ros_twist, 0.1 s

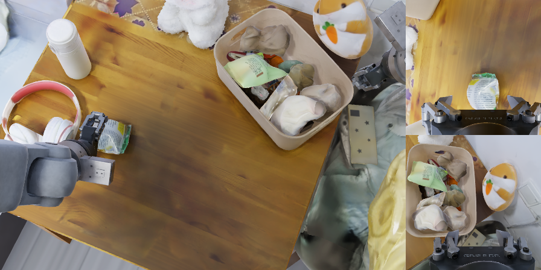R 620 -301 293, 42 4 -91, 59 -77 24, 64. L 512 210 117, 50 -11 -86, -85 11 -52, 93. Camera 148 -17 1156, 35 2 -94, 5 -100 0

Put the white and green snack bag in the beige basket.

right_twist: {linear: {x: 0.000, y: 0.000, z: 0.000}, angular: {x: 0.00, y: 0.00, z: 0.00}}
right_gripper: {position: 0.064}
left_twist: {linear: {x: -0.007, y: 0.027, z: -0.012}, angular: {x: 0.03, y: -0.01, z: 0.00}}
left_gripper: {position: 0.094}
